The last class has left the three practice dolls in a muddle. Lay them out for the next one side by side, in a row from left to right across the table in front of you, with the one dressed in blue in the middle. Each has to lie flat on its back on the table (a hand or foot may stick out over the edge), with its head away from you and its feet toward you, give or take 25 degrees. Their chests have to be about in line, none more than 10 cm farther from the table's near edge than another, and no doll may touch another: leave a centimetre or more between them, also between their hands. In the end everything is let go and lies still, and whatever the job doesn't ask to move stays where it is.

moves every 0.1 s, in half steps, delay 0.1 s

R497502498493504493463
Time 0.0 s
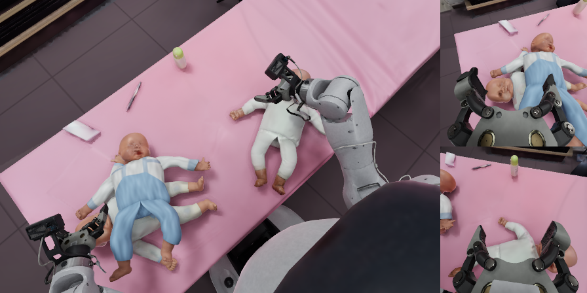C575 R530679351429555545554501584121e605673255 L400675245465556575591501541121e483671163

R494504498485508487463
R487498498479510481475
R486498500477512477493e495482573
R483496500477510477500e503474583
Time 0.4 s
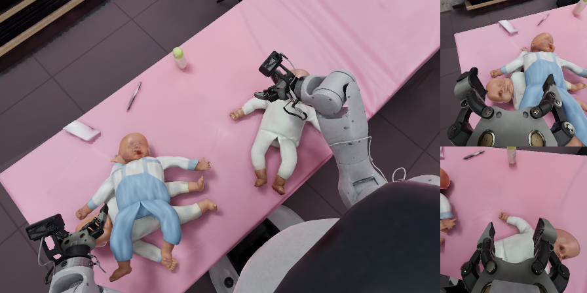C575 R530681350441570540562507578084e603671263 L400675245465556575591501541121e483671163

R488500499478510475500
R487498501477512477500
R487498501476512475500e579386641
R503502510479510468500e564364641
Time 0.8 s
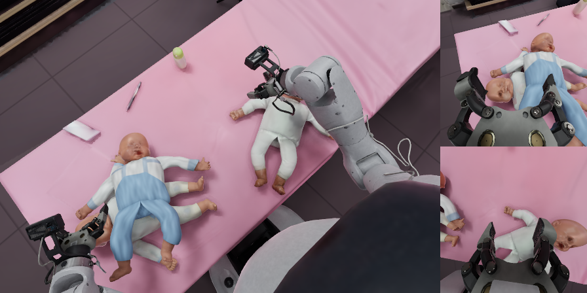C575 R525683346455585528569513571084e607660282 L400675245465556575591501541121e483671163

R510502514481512467500
R504498512479514471500
R496496509478512472500e476380583
R498494513480514473500
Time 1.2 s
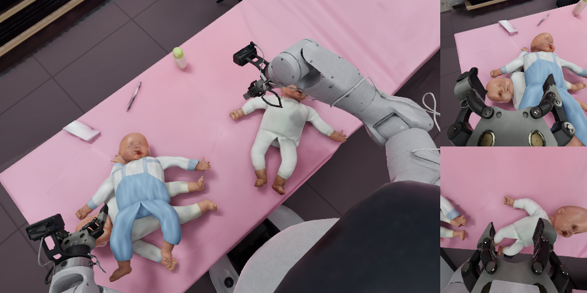C575 R526685344476596513577511563084e610637303 L400675245465556575591501541121e483671163

R497492515480514473500
R493492510477514474500
R490492510478514475500
R489494505480516476500
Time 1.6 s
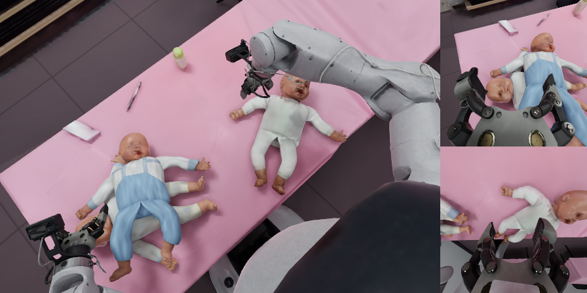C575 R525686344494600497584507553084e599618313 L400675245465556575591501541121e483671163

R490498497481518475500
R496508478495526482500
R502516460510532490500
R509526438515528496500
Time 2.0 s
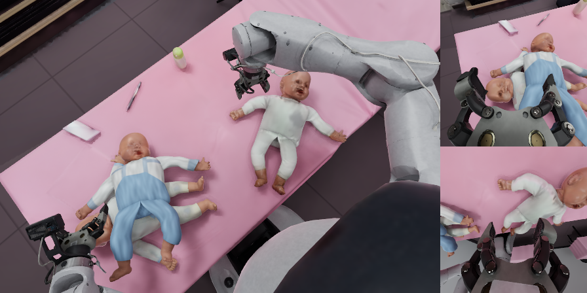C575 R524687339504600492593499536084e590606315 L400675245465556575591501541121e483671163

R516532436518528498500e484338488
R526526442527534497500e463320479
R536526439533544494500e455332470
R555532433537556492500e461366472
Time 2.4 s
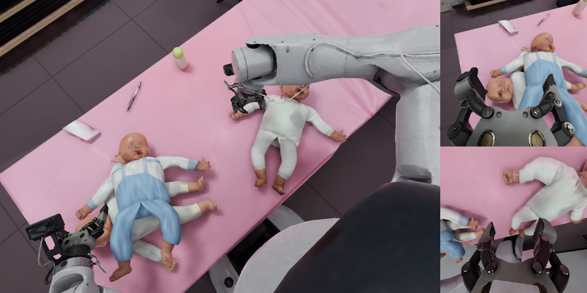C575 R519692327498600498596503526084e588594314 L400675245465556575591501541121e483671163

R571538428542564488500e464396475
R583542421544568487500e454414475
R593544414544570482500e436426472
R599546408545572481500e419442472
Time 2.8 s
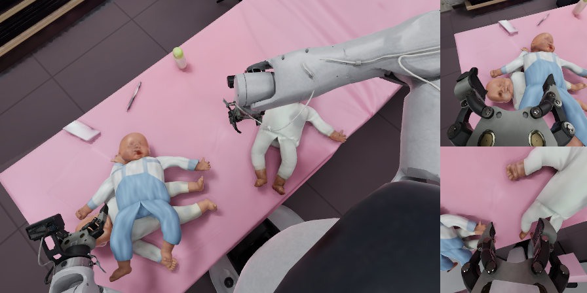C575 R518696318494599509600506508084e583585312 L400675245465556575591501541121e483671163

R602544408545572478500e408464474
R601542410543568477500e401488477
R588536413538556481500e403512481
R559524437523530485500e435518488
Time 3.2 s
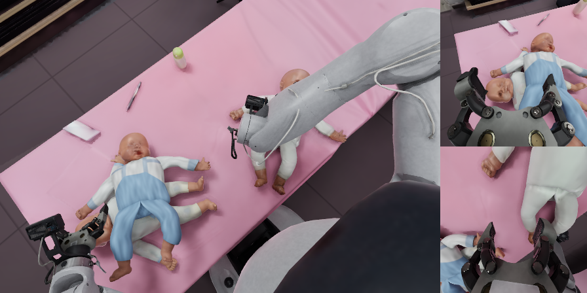C575 R531704303510594533594502467084e570582309 L400675245465556575591501541121e483671163

R526530460510510493500
R507534483507510500500
R512536479506510499500
R508522489504508498500
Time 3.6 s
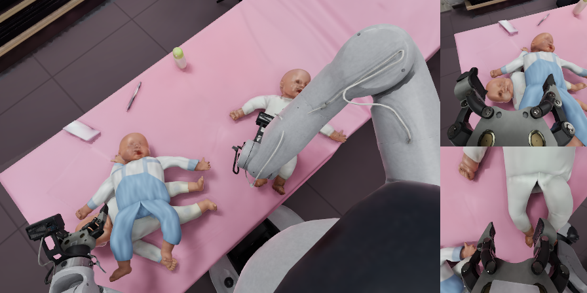C575 R534709299513592538592503460084e563587308 L400675245465556575591501541121e483671163

R508518496
R504518505e507522507
R503520507e509522509
R504518505
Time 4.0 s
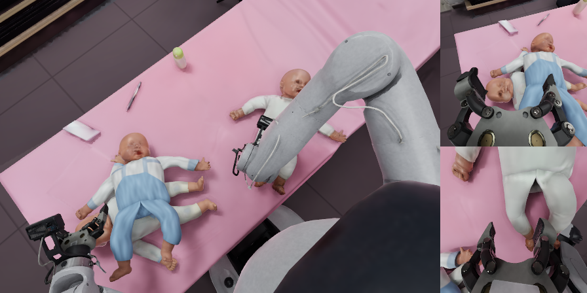C575 R535712300514591538591502460084e562590309 L400675245465556575591501541121e483671163

R504514505
R505516503
R505516503
R503512502
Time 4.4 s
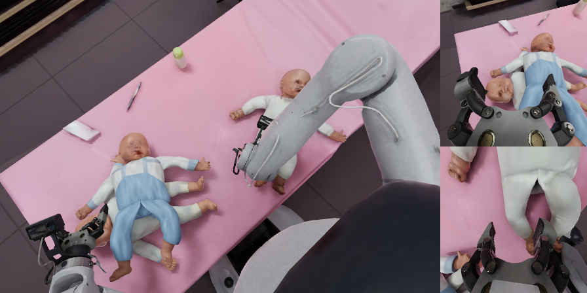C575 R535715301514591538591502460084e562592309 L400675245465556575591501541121e483671163

R502506501
hold
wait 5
R504516508
R510532514
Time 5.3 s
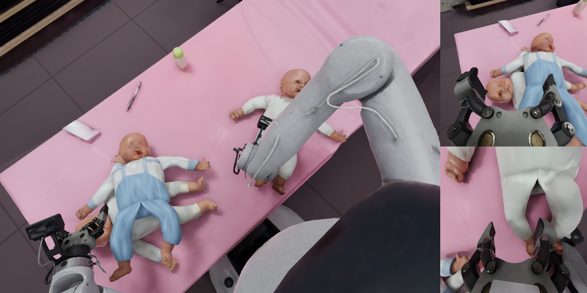C575 R535716301514591538591503460084e562594310 L400675245465556575591501541121e483671163

R514542518
R513542516
R507526510
R507522507
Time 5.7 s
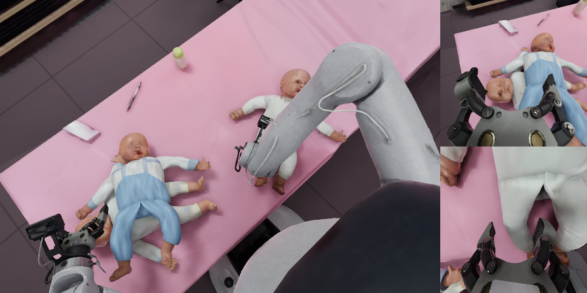C575 R537724304515591538591502459084e561599310 L400675245465556575591501541121e483671163

R506522509
R507524510
R505516506
R504514505e508514503
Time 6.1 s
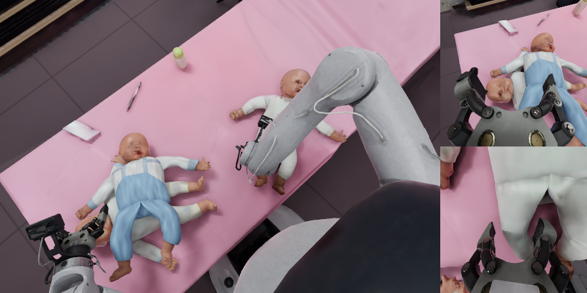C575 R538728306514591538591502459084e562601310 L400675245465556575591501541121e483671163

R502514504e509514504
R504514505
R504512505
R504512505
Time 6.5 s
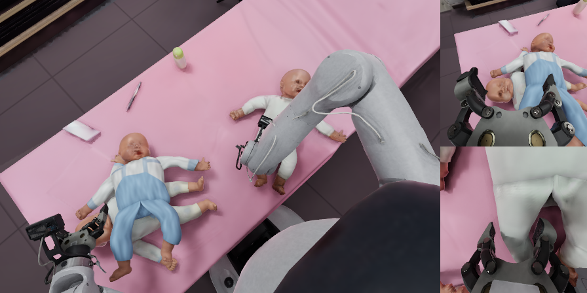C575 R538730307514591538591503459084e562604311 L400675245465556575591501541121e483671163

R505510503
R503506502
hold
hold
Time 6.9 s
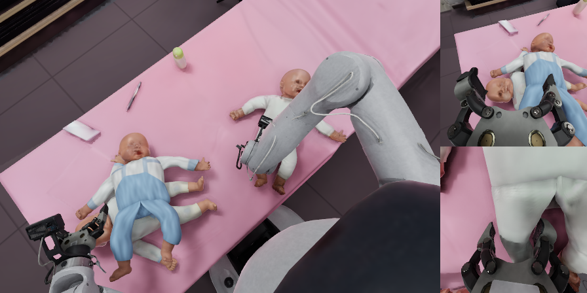C575 R539732308514591538591502459084e562605311 L400675245465556575591501541121e483671163

hold
hold
R500500500500502500460
R500500500500502500460
R500498500500500503460
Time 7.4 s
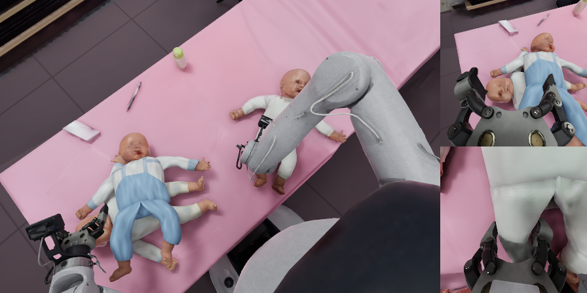C575 R539732308515591538591502459059e562605311 L400675245465556575591501541121e483671163

R501500498500500500460
R501500498500500500460
R500500500500500500460
hold
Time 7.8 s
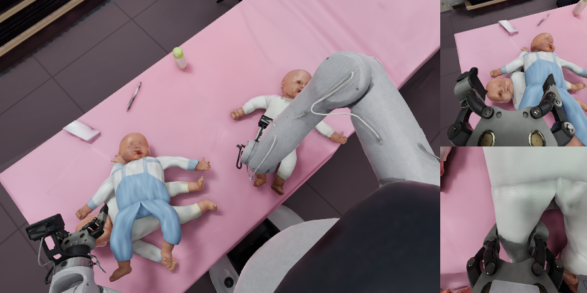C575 R539732308514591538591503459058e563605311 L400675245465556575591501541121e483671163

hold
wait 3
R515490506500492500490
R530478514500484500490
R551482529501476498490
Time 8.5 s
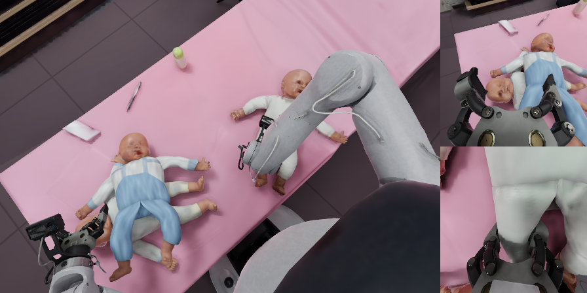C575 R541730308512592538593503465057e565603311 L400675245465556575591501541121e483671163

R562490541501468498490
R544494531501480498490
R544494531503482500490e540484509
R551498536502472501490e550482509
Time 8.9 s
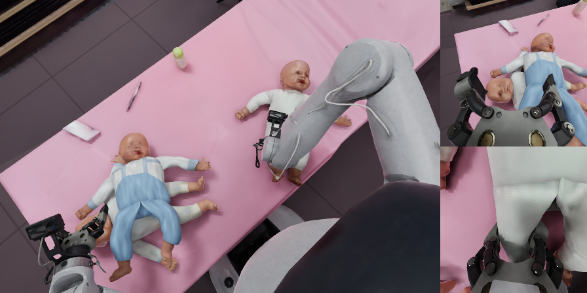C575 R550729313504592539598503482056e572598313 L400675245465556575591501541121e483671163

R550498533501480498490
R552496534501482498490
R554496541503474500490
R550496540504478498490
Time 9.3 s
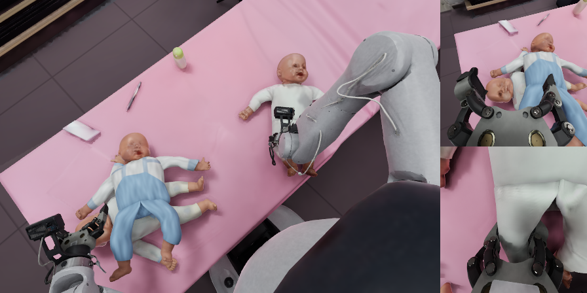C575 R560730319496592539600503501056e579594314 L400675245465556575591501541121e483671163

R550496540501480498490
R554496545502474501490
R551494549506478499490e534484500
R553494550504480498490e533486499
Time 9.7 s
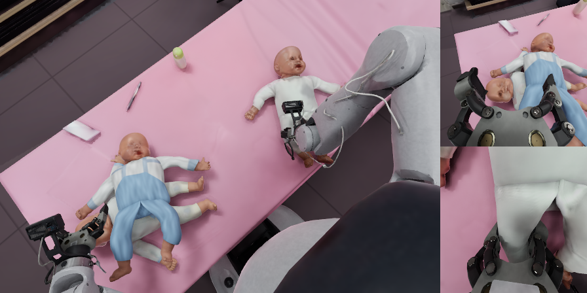C575 R570730326490592538598503518056e584591314 L400675245465556575591501541121e483671163

R553496553503478500490
R552496554506480499490
R552496554504480498490
R554496555503478500490
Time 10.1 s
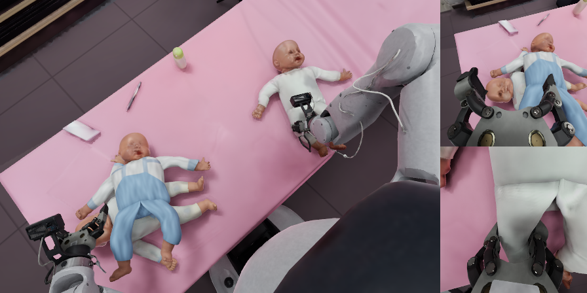C575 R579730333484592535594504533056e588589314 L400675245465556575591501541121e483671163

R548494556504480498490
R550496557504482498490
R551496560503478500490e526506501
R550496557504480498490e526508501
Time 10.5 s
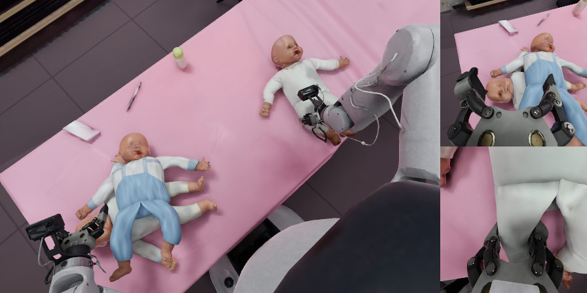C575 R588730342478592532588504548056e591590314 L400675245465556575591501541121e483671163

R550496557506482499490
R551498560504480501490
R548498556503482500490
R543498553504486498490
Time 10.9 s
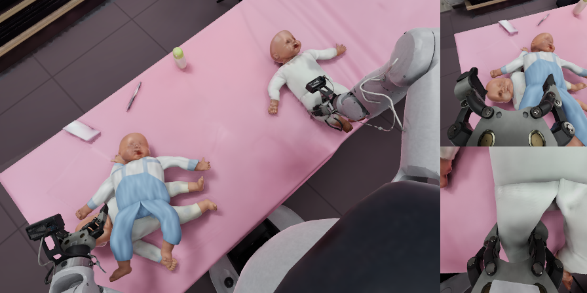C575 R597729352473592530581504559056e595593314 L400675245465556575591501541121e483671163

R538498547504486498490
R533498540504488498490
R527498534501490498490
R519498528501494498490
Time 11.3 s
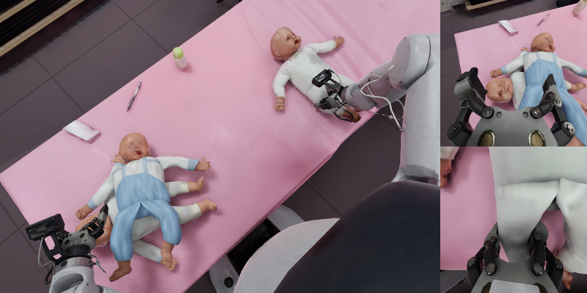C575 R602729358471592527575504566056e597596314 L400675245465556575591501541121e483671163

R516498526503494500490
R514500522503494500490e516510499
R512500521
R508500520503496500490
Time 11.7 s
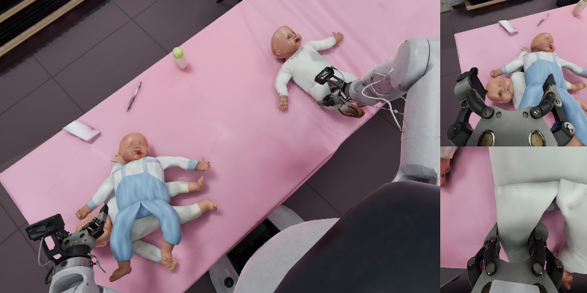C575 R605730361471592526573504568056e599598314 L400675245465556575591501541121e483671163

R508500520
R508500520503496500490
R506498516
R504498512
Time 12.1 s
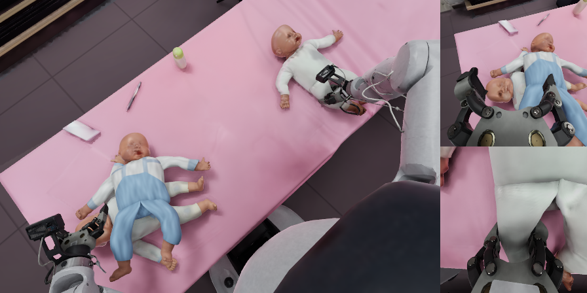C575 R607730363470592526571503570056e600600314 L400675245465556575591501541121e483671163

R501498508
R500496507
R500496507
R500496507
R500498507
R500498507
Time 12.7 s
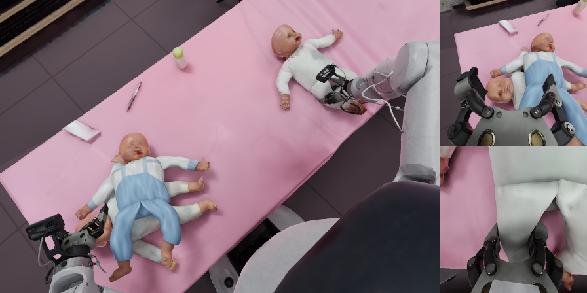C575 R607730363470592526571503570056e600600314 L400675245465556575591501541121e483671163

R499498504
hold
hold
hold
R499500502500500500529 L500500500500500500472
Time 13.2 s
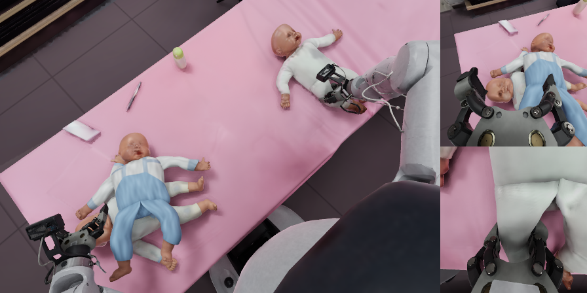C575 R607730364470592527571502570056e600600314 L400675245465556575591501541121e483671163

R499500502500500500529 L500500500500500500472
R500500500500500500524 L500500500500500500481
R500502497499498502506
R501502496
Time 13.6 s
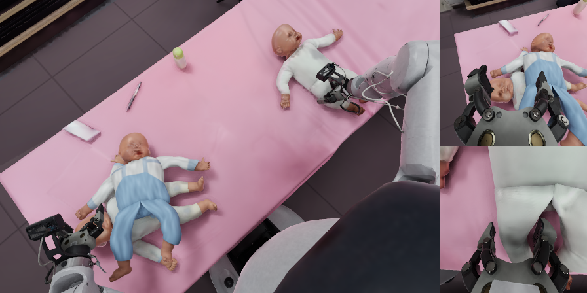C575 R606730365470591527571502571083e600600314 L400675245465556575591501541094e483671163

R502502497
R503502495
R509474487 L504502498497502498500
R518448478 L506502495492504497500
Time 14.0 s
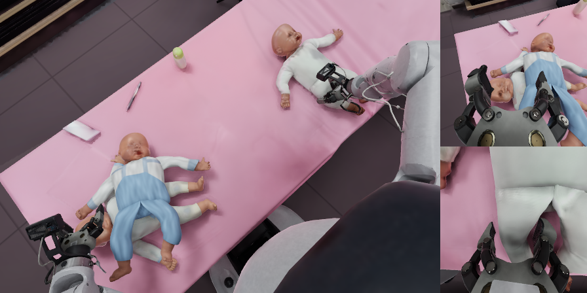C575 R608729363470592526570503571083e601598314 L400675245466557575591500541094e483671163

R511452491 L504500498494504498500
R492450487 L503498500495504497500e474492474
R480442473500496500500 L506500499493504495500e468490465
R478438472 L506506495491506499500
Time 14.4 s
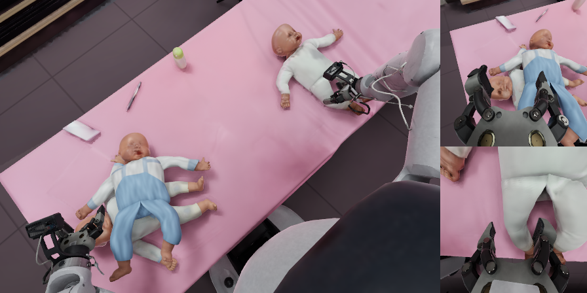C575 R608719358470592526570503571083e600589313 L401675244469561573592500539094e479670160

R457458477499492502500e484450488 L508506496492506497500
R437478475497490500500e480464491 L509506494491506496500
R425488474497490500500 L508502496491506496500e457480460
R448492483499494502500 L506500499495504497500e457478450
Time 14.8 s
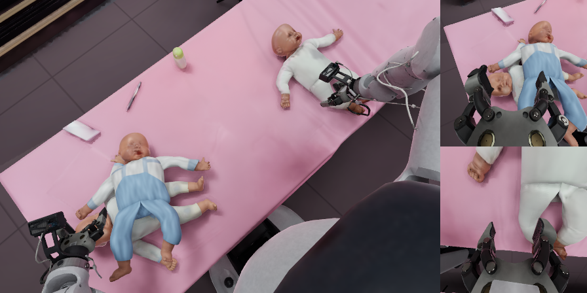C575 R598713353469592522566504575083e595580311 L403675244474566571593499535094e474668156

R451492483499494502500 L505506493491504499500
R442492478499492502500 L509508494489506495500
R424490473499488502500 L508504496489506495500e459474468
R451494483500492500500 L503500500494504498500e460470457
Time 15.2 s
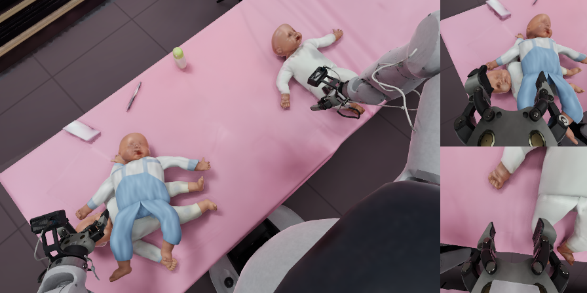C575 R588712348468592520562505578083e591577310 L404676243478571568594498533094e468665150

R451494483497494500500 L505506493491506499500
R440492477497492500500 L509508494491506496500
R424490473497490500500 L508504496491506496500e462470473
R451494483499494502500 L504500498495504497500e461464462
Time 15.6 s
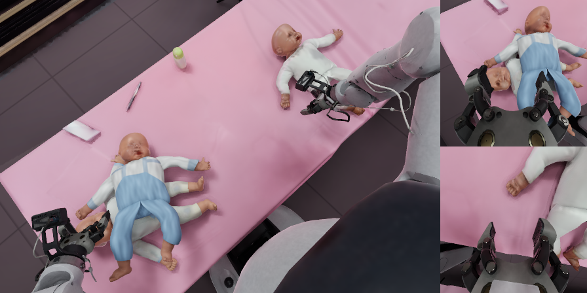C575 R577711343467593516559506581083e586574309 L405676242482574565596497529094e461660145

R451494483499492502500e493488493 L503506492492504497500
R441492476498490499500e489486492 L507508493491504496500
R423490470497490500500 L509504494489506495500e462462478
R448492483499494502500 L504500498494504498500e460456469
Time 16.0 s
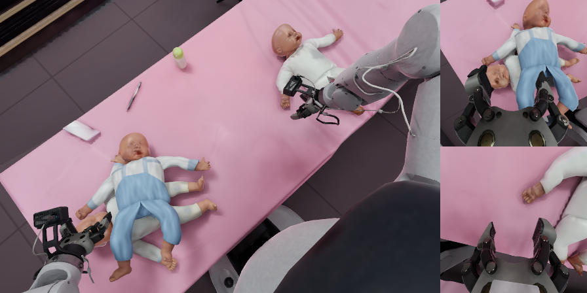C575 R566711338467593513554507584083e582572307 L407677241487578561596495527094e456655141

R451494483499492502500 L502504494491504499500
R443492477499492502500 L509508494491506496500
R426492470497490500500 L506504495491506496500e466460486
R452494481497492500500 L505502496494504498500e465452477
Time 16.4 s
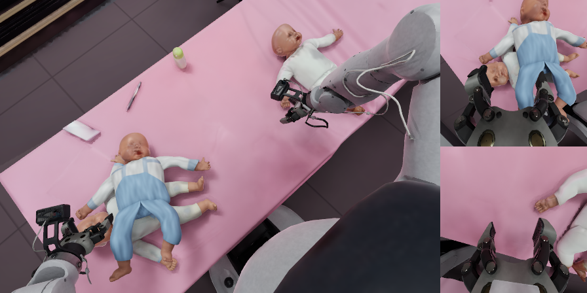C575 R556710334466593510550509586083e578571306 L408678240491581557597495524094e450649138

R451494483499492502500e489494495 L503504492491504499500
R443494477497492500500 L507506493491506496500
R423490470497490500500 L506504495489506495500e469458495
R451492483500492500500 L504502498493504495500e469452488
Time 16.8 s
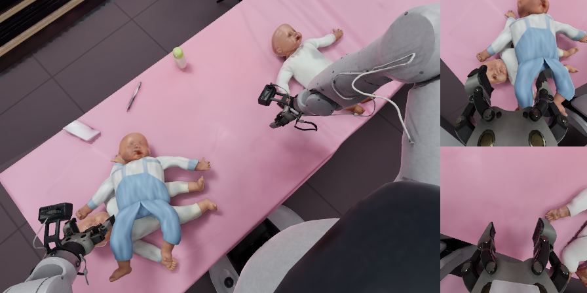C575 R545709329466594507546510588083e574570305 L409678239495585553598493521094e445642136

R452494481499492502500 L502502494494504498500
R443494477497492500500 L505504493492504497500
R426494470497490500500 L506502495491506496500e474464502
R451496483500492500500e494500498 L504500498492504497500e473456496
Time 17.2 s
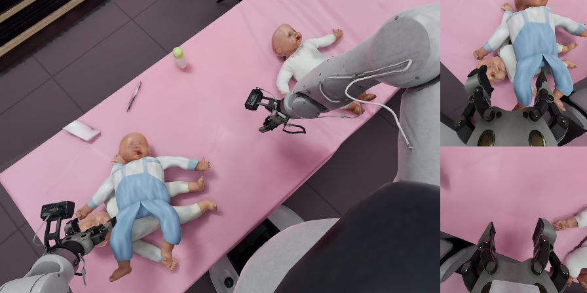C575 R534708325465594504541512590083e570569303 L411679238499587549598491518094e440636136

R452496481499492502500e497502500 L502502494491504499500
R441494476496492502500 L506504495491506496500
R428492471497490500500 L506504495491506496500
R452496481500492500500 L504500498495502497500e483466500
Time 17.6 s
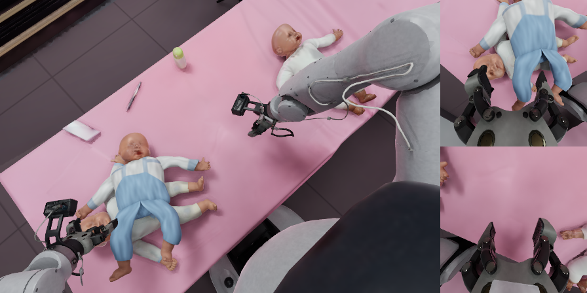C575 R524707320465594500536514592083e566569302 L411679237502590543598491515094e436631136

R452496481499492502500 L507502497495504497500e481462499
R443496477497492500500 L503504490490506497500
R426494470497490500500e481510496 L506504495489506495500
R451496480499494502500e492508501 L504500501495502497500e488480506
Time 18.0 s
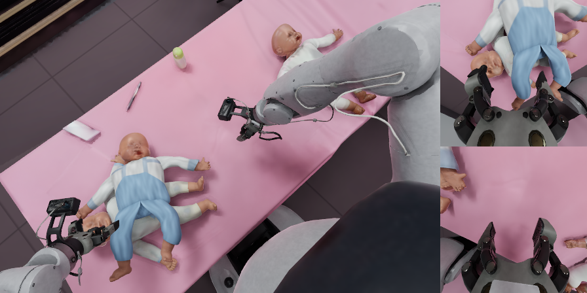C575 R513706315466594497531514594083e562570301 L412680236506593537599489513094e434627138

R451494480499494502500 L506500499495504497500e486472502
R442496478497492500500 L504502491491506496500
R426494470497488500500 L506502495491506496500
R452496481499494502500 L506502499495502497500
